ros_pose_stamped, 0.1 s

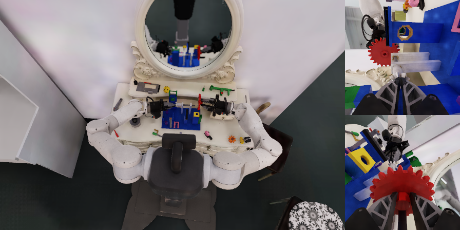R 479 -146 146, 26 95 -15, 50 0 86, 22. L 473 34 111, 23 -96 -16, -3 16 -99, 0. Camera -199 12 1242, 47 2 -88, 6 -100 1
right_pose: {position: {x: 0.4786, y: -0.1458, z: 0.1459}, orientation: {x: -0.285, y: -0.702, z: -0.648, w: 0.079}}
right_gripper: {position: 0.0219}
left_pose: {position: {x: 0.4725, y: 0.0339, z: 0.1110}, orientation: {x: -0.085, y: 0.757, z: -0.643, w: 0.077}}
left_gripper: {position: 0.0000}

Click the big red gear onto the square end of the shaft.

right_pose: {position: {x: 0.4789, y: -0.1459, z: 0.1381}, orientation: {x: -0.284, y: -0.700, z: -0.650, w: 0.081}}
right_gripper: {position: 0.0000}
left_pose: {position: {x: 0.4725, y: 0.0340, z: 0.1108}, orientation: {x: -0.084, y: 0.757, z: -0.644, w: 0.077}}
